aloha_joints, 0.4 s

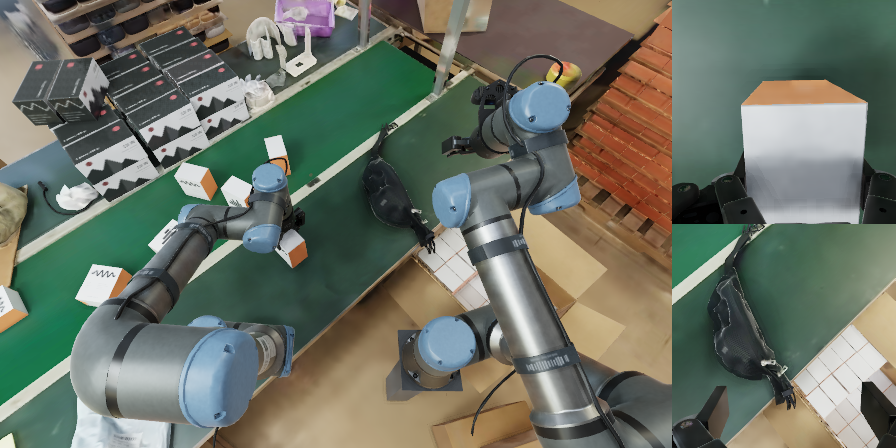R joints -72 -55 -111 -77 83 15, 379 -330 430, 47 2 -88, 2 -100 -1, 88. L joints -94 -75 -136 -59 90 -48, 316 125 118, 1 1 -100, 68 -73 0, 63. Camera -190 -45 1094, 50 2 -87, 1 -100 -2
[-1.645, -1.307, -2.376, -1.025, 1.579, -0.839, 0.72, -1.256, -0.959, -1.936, -1.337, 1.448, 0.259, 1.00]

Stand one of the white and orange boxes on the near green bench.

[-1.667, -1.378, -2.424, -0.908, 1.579, -0.862, 0.26, -1.256, -0.959, -1.936, -1.337, 1.448, 0.259, 1.00]
